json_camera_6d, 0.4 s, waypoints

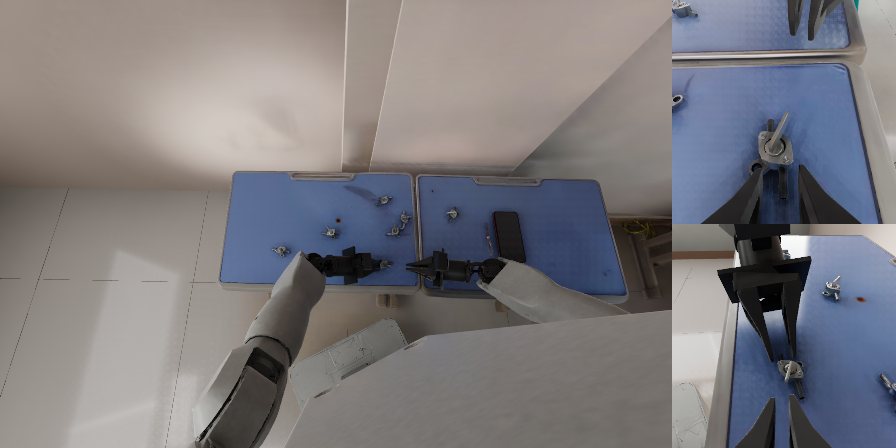R 209 122 933, -93 -3 37, 15 -94 31, 9. L 116 126 983, 89 7 46, 6 97 -25, 22. Base. Head -26 70. Camera 975, 0 -34 -94
{"right": {"position": [0.209, 0.122, 0.933], "rotation": [-0.336, -0.341, -0.878, 0.149, -0.940, 0.308], "gripper": 0.009}, "left": {"position": [0.116, 0.126, 0.983], "rotation": [0.459, -0.250, -0.853, 0.057, 0.966, -0.253], "gripper": 0.022}, "base": [0.000, 0.000, 0.000], "head": [-0.454, 1.225]}

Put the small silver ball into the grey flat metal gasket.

{"right": {"position": [0.209, 0.123, 0.933], "rotation": [-0.337, -0.345, -0.876, 0.153, -0.938, 0.311], "gripper": 0.007}, "left": {"position": [0.108, 0.123, 0.972], "rotation": [0.457, -0.248, -0.854, 0.052, 0.966, -0.253], "gripper": 0.022}, "base": [0.000, 0.000, -0.001], "head": [-0.454, 1.226]}
